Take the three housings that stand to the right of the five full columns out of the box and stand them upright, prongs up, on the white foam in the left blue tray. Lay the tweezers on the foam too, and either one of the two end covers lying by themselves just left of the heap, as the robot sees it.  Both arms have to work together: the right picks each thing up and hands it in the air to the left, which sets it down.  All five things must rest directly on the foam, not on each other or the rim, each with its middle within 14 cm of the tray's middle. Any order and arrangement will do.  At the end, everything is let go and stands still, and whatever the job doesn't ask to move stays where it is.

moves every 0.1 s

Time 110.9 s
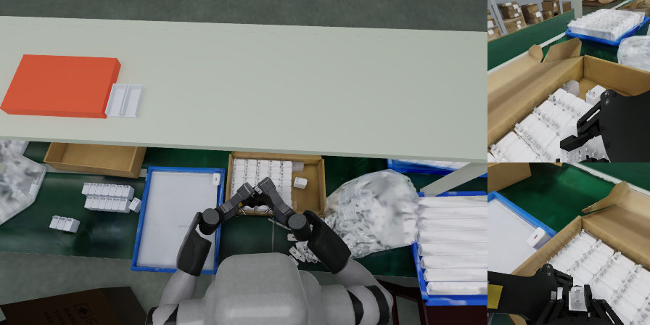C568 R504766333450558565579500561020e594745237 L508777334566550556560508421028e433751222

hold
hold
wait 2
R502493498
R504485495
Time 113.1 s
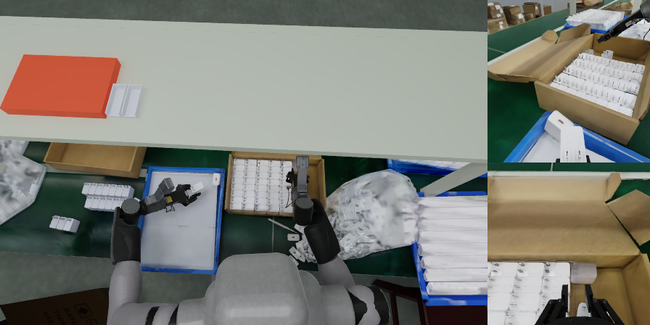C568 R545775355505564576600499493021e575752234 L443780334577549542547501412028e405736227

R504515510 L459536502497502501490
R500512508 L475536502
R498508505 L491528501
R499504504 L498519501e496495510
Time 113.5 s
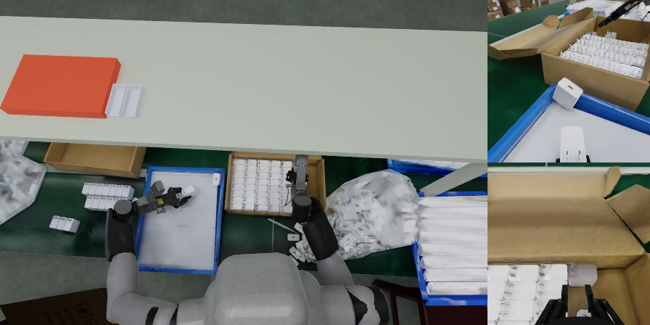C568 R546780357507565576600499492021e575752236 L434792335577550540546500411028e403735234

R499501502 L501508501e494493506
L498505498
L499502499
L499502499
hold
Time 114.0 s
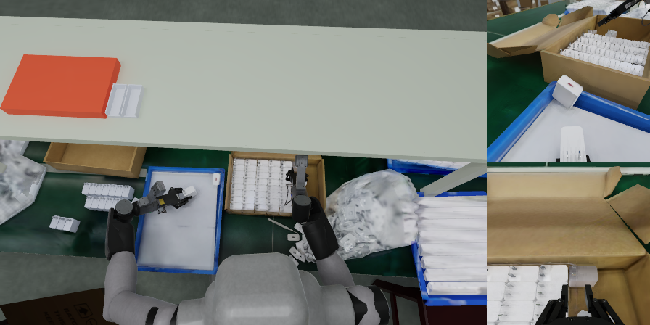C568 R546780358507564576600499492021e575752236 L434793335577550540546500411028e402733235

hold
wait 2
R500503506 L500501500
R501507512 L500503500
R503512522500500500496 L500505500
